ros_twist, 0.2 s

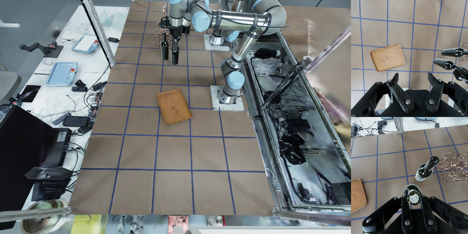R 440 -19 233, 37 -4 -93, -12 -99 0, 31. L 446 258 369, 2 -4 -100, 6 -100 4, 87. Camera 449 1135 1019, -2 -49 -87, -100 -1 3

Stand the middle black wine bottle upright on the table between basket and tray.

right_twist: {linear: {x: 0.001, y: 0.000, z: 0.000}, angular: {x: 0.00, y: 0.00, z: 0.00}}
right_gripper: {position: 0.000}
left_twist: {linear: {x: 0.000, y: 0.000, z: 0.000}, angular: {x: 0.00, y: 0.00, z: 0.00}}
left_gripper: {position: 0.088}
